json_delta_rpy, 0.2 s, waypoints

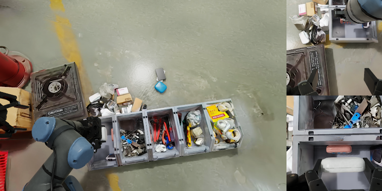R 375 150 141, 14 -34 -93, -92 -38 0, 65. L 349 371 363, 14 -34 -93, -93 -38 0, 74. Camera 339 -56 912, 33 8 -94, 24 -97 0

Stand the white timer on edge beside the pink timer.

{"right": {"position": {"x": 0.4, "y": -0.6, "z": -10.8}, "rotation": {"roll": -0.2, "pitch": 0.0, "yaw": 0.0}, "grip": 0.29}, "left": {"position": {"x": 0.0, "y": -0.1, "z": 0.1}, "rotation": {"roll": 0.0, "pitch": 0.1, "yaw": 0.0}, "grip": 0.85}}
